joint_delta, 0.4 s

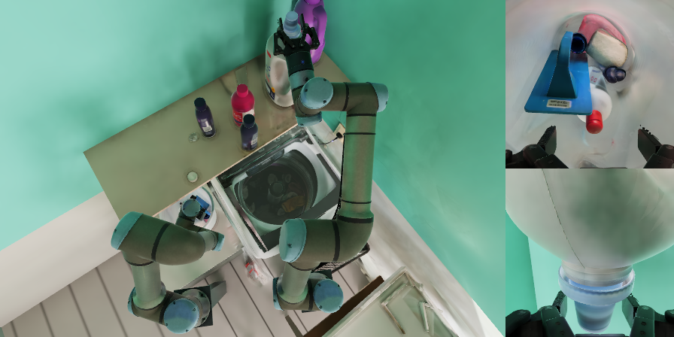R joints 81 -66 41 8 79 -176, 828 -209 1080, 96 6 28, -6 100 0, 62. L joints 65 -57 138 -175 -70 -79, 463 308 276, 19 28 -94, -83 56 0, 88. Camera 146 -8 1750, 32 -4 -95, -12 -99 0

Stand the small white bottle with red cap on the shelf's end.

R500507482516499499526
